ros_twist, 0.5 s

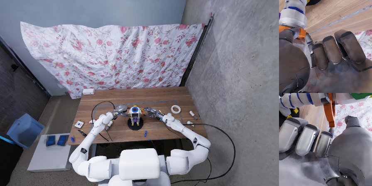R 572 -87 198, 7 98 17, -59 -9 80, 35, tips -47 -133 237, -47 -180 241, -20 -140 138, -1 -142 133, 16 -149 128. L 537 60 184, -6 -50 -87, 99 -17 3, 11, tips -79 152 210, -80 176 216, -43 152 124, -25 150 119, -8 162 111. Camera -118 13 1284, 65 -4 -76, -6 -100 1

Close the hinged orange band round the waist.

right_twist: {linear: {x: -0.078, y: 0.018, z: 0.001}, angular: {x: 0.00, y: 0.00, z: -0.35}}
right_gripper: {position: 0.034}
right_thumb: {thumb_x: 0.000, thumb_y: 0.000, thumb_z: 0.000}
right_index: {index_x: 0.000, index_y: 0.000, index_z: 0.000}
right_middle: {middle_x: 0.000, middle_y: 0.000, middle_z: 0.000}
right_ring: {ring_x: 0.000, ring_y: 0.000, ring_z: 0.000}
right_little: {little_x: 0.000, little_y: 0.000, little_z: 0.000}
left_twist: {linear: {x: 0.000, y: 0.000, z: 0.000}, angular: {x: 0.00, y: 0.00, z: 0.00}}
left_gripper: {position: 0.000}
left_thumb: {thumb_x: 0.000, thumb_y: 0.000, thumb_z: 0.000}
left_index: {index_x: 0.000, index_y: 0.000, index_z: 0.000}
left_middle: {middle_x: 0.000, middle_y: 0.000, middle_z: 0.000}
left_ring: {ring_x: 0.000, ring_y: 0.000, ring_z: 0.000}
left_little: {little_x: 0.000, little_y: 0.000, little_z: 0.000}
